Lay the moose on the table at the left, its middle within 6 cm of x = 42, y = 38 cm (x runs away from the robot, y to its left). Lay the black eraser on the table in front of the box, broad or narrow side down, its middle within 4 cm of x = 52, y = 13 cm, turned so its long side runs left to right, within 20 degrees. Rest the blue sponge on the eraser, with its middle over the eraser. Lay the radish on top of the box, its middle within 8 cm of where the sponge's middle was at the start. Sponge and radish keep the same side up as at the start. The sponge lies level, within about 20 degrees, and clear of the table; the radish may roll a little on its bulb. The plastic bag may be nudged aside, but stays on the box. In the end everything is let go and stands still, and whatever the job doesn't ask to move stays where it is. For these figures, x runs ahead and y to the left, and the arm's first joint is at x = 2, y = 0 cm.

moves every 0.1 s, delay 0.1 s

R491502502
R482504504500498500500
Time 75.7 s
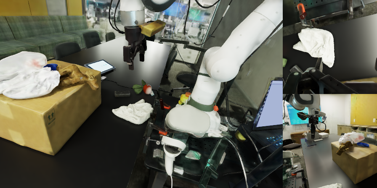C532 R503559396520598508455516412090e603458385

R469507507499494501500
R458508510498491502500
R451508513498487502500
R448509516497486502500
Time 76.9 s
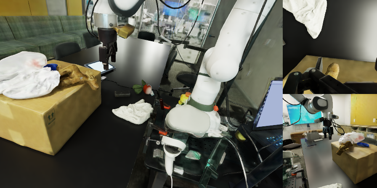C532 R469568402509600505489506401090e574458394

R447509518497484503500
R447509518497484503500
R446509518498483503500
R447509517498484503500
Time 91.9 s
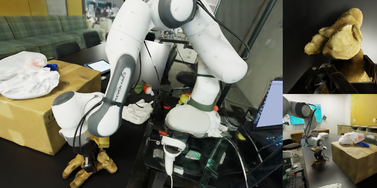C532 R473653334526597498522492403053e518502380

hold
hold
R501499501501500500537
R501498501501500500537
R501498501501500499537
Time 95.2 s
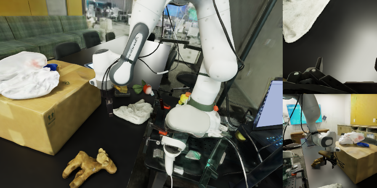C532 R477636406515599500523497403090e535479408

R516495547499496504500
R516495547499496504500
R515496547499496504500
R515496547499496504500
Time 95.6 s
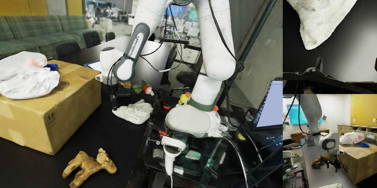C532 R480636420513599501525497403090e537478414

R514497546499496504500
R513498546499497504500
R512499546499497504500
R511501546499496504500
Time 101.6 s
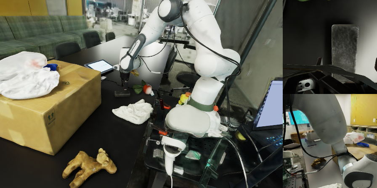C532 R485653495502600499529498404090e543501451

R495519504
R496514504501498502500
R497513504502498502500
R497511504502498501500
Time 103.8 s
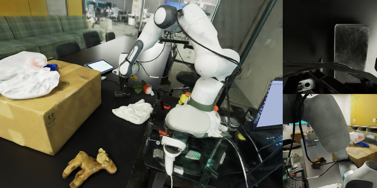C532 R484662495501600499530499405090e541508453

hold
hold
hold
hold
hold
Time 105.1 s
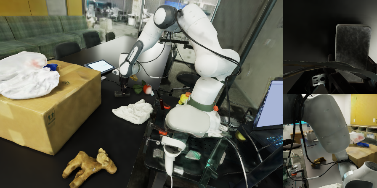C532 R484662496500600500531500405051e540509453

R501500499499500500460
R501500499499500500460
R501500499499500500460
hold
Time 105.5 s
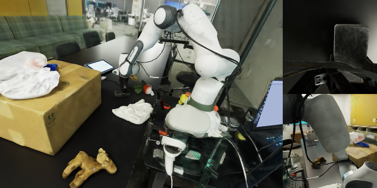C532 R484662496500600500532500405051e541507452

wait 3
R501489497
R500478495
R499457491
R499437486
R500427477499498499490
R502425468499496499490
R503436458499493499490
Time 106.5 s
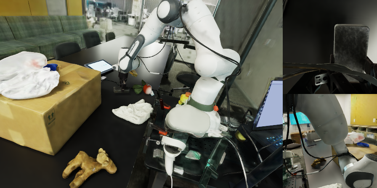C532 R480647494499600501534501406051e544499449

R504448452499490498490
R505463447499488498490
R504473446499487498490
R503481446500486498490
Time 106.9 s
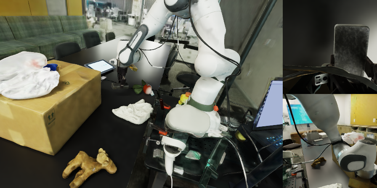C532 R479636481499600499544500410051e546488442

R500486446501485498490
R498488447501485499490
R496489448501485500490
R496490450502485501490
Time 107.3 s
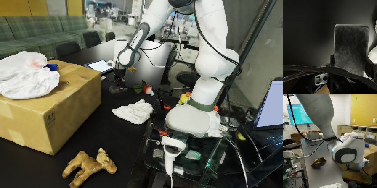C532 R477635465501600498557498418051e545484437

R496490451502485501490
R496490451502486501490
R495489451502486501490
R494489452502486501490
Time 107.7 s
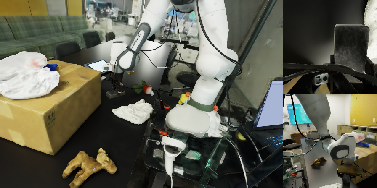C532 R475636450501600498568498427051e544483433

R494489452502485501490
R494489452502485501490
R495490452502485501490
R494492453502486501490
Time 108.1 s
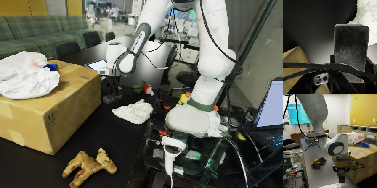C532 R472635436501600498579498439051e541481428

R494495453502486501490
R494499454502486502490
R494503454502486502490
R493510456502487502490
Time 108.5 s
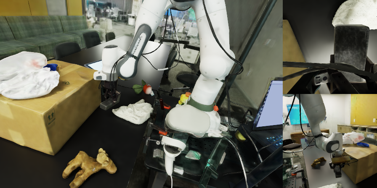C532 R470636422501600499588498452051e538482423

R493517458501487501490
R492527462501488501490
R491534466501489501490
R489539471501492502490
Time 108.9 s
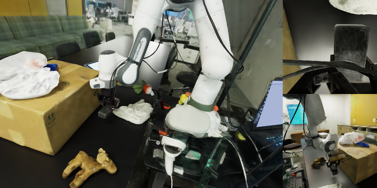C532 R470642409502600499594498467051e533485419

R488539475501495502490
R488531482
R488527487
R488523490
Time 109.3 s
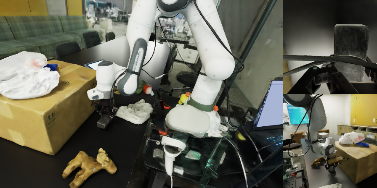C532 R470652401502600498596498473051e526492417

R488520492502502502490
R489518493502502502490
R490514494501502502490
R491512496501502502490
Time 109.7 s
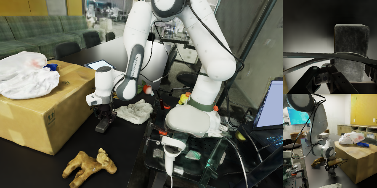C532 R469657399502600499596498473051e523496415

R491511498501503502490
R492511499502503502490
R492511499502503502490
R493511498502502502490
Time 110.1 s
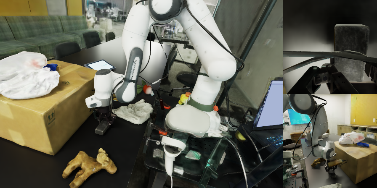C532 R468660399502600499596498473051e521499415

R493507498
R493504499
R492502500501502502490
R492501500501502502490
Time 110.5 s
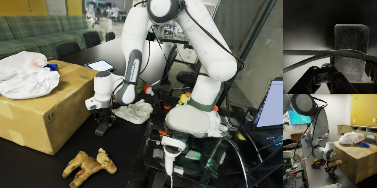C532 R468662398502600499596498473051e520500414

R493501500501502502490
R494501500
R494501500
R494501500
R494501500
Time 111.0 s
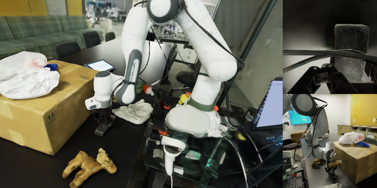C532 R468662398501600499596498473051e520500414

R495501500
R496501499
R498501499
hold
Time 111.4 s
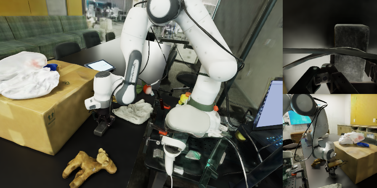C532 R467662398500600500596500471051e520501413

hold
hold
hold
R500501500500500500539
R500501500500500500539
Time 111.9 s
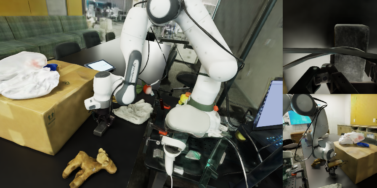C532 R467662398500600500596500471051e519501413

R500500500500500500539
R500499500500500500531
R500488501500500500522
R501477503500500500513
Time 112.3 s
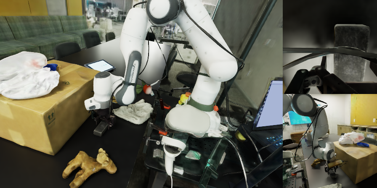C532 R467662398500600500596500471086e520501413

R502457505
R504437507
R510419510501496499500
R515432510502496498500
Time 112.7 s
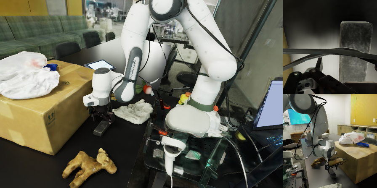C532 R463653399497600499596503471090e524495414

R520427511502493497500
R523425510503490497500
R524418509503486497500
R523411512504484497500
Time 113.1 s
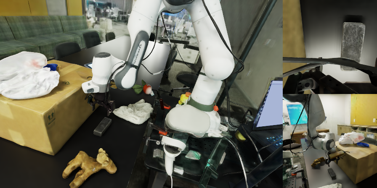C532 R462634401496600501597505477090e535482415

R524432511504488497500
R525432513505488497500
R521433514505487497500
R515426517505485497500
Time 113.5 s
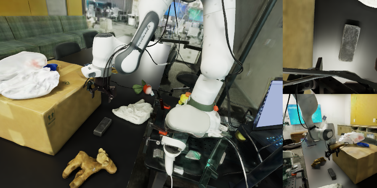C532 R462615404494600503599506488090e548470412

R507427522505484498500
R502431524506485498500
R496443523505486498500
R491453521504487497500
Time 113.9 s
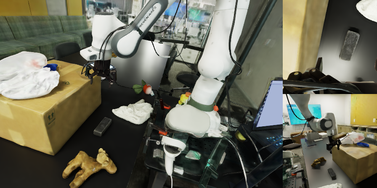C532 R458595410491599508600508502090e558464406

R485464520502488497500
R481471519501489497500
R476478520501489497500
R472484520501489496500
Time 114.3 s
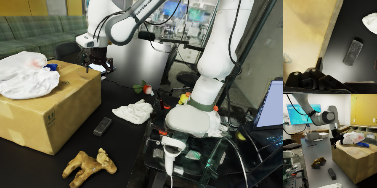C532 R451585417489599511599510511090e559463406

R467490521501488496500
R464495522500488496500
R462500522500488496500
R461502522500488496500
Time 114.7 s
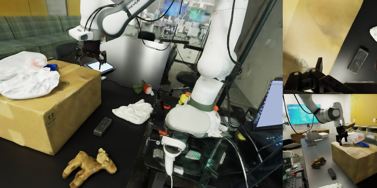C532 R440581423488598513597510520090e554467411

R460504520500488496500
R459504519501488497500
R458504518501488497500
R458503518501488497500
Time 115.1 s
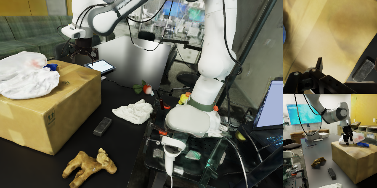C532 R427582430486598514595510529090e546473417

R458503518501488497500
R457502519501488497500
R457502520501488497500
R457502520501488497500
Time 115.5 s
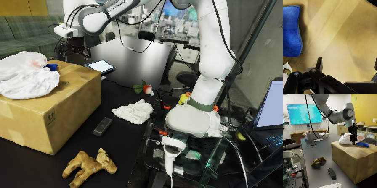C532 R415583436484598515592510537090e538481421

R456502520501488497500
R457502519501488497500
R468501513500491497500
R471500511500493497500
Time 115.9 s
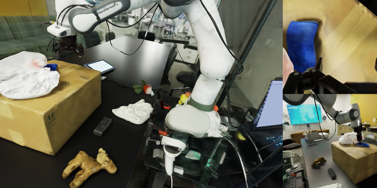C532 R403584442483597516589509545090e530491424

R475499510499494497500
R476497510499494497500
R480497508499494497500
R483498507499495498500
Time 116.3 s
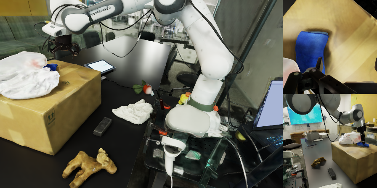C532 R396585446482597516587508548090e525498424

R486498505499496498500
R489497504499496497500
R491496504499496497500
R492496503499496497500
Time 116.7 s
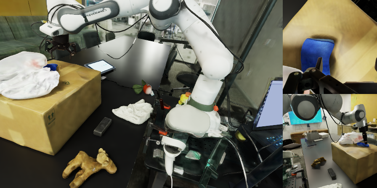C532 R392585447482597516587508549090e522504424

R492496503499496497500
R493497503499497497500
R496496502499497498500
R498496501498497498500
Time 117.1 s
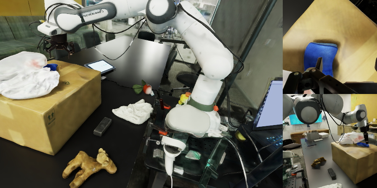C532 R389585449482597516587508549090e519507423

R501496500498496497500
R503495499498496497500
R503495498498496497500
R503495497498497497500
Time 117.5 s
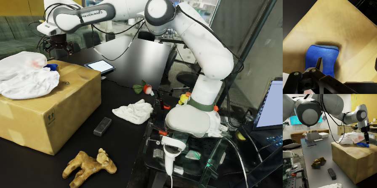C532 R389585449482597516587508549090e519509422

R504495497498497497500
R504496497498497497500
R504496497498497497500
R504496498498497497500
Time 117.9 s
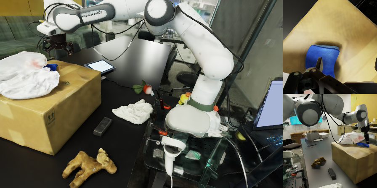C532 R389585449482597516587508549090e519509422

R504495498498497497500
R504495498498497497500
R504495497498497497500
R504496497498497498500
R504496497498497498500
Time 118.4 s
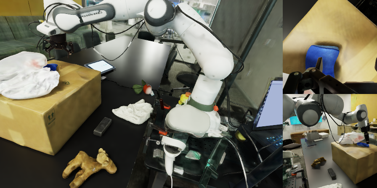C532 R389585449482597516587508549090e518509422

R504496497498497498500
R504496497498497498500
R504496497498497498500
R504496497498497498500
R504496497498497498500
R504496497498498498500
R504496497
R503496496
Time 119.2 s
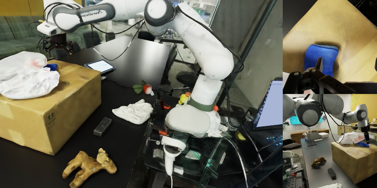C532 R389585450483597516586507551090e518509422

R503497496
R503497496
R499499489498499499500
R496501482499499499500
R490504472500498500500
R486507466501498501500
R483511465502498502500
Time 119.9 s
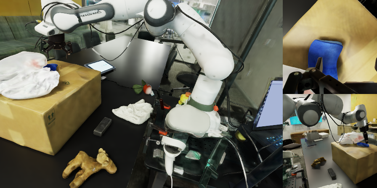C532 R387586443483597516584506554090e517510420

R482512470503500502500
R484510481503501502500
R485513491502502503500
R488516500501502502500
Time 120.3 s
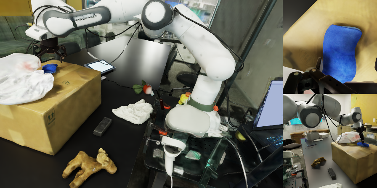C532 R384589434482597517583506556090e515513416

R490517504501502502500
R490516505501502502500
R491512503501502502500
R491509502501502502500
